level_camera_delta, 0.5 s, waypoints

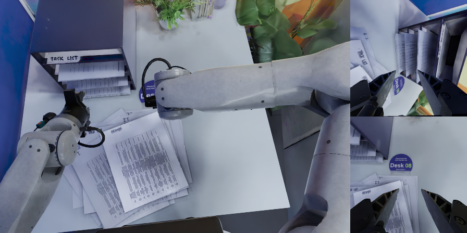R -17 702 313, -4 94 34, 99 1 11, 49. L -264 685 311, 0 67 74, -5 -74 67, 50. Camera 853, 0 93 36, 100 0 0

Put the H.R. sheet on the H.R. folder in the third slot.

done
